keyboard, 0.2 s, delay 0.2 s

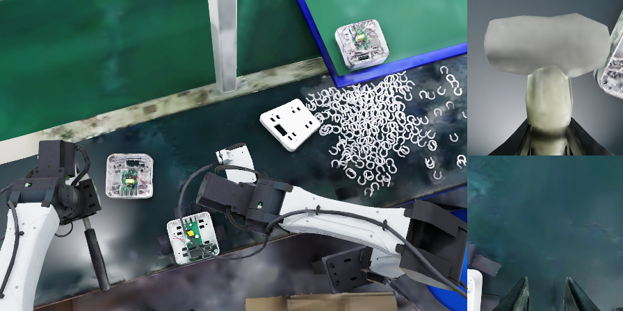R 14 953 175, -14 92 37, 93 0 36, 26. L -318 969 141, -8 99 8, 94 4 35, 23. Camera 1047, 0 97 25, 100 0 0

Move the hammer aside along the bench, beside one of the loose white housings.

R> a18 f3 s26 L> a6 f15 s1 x23
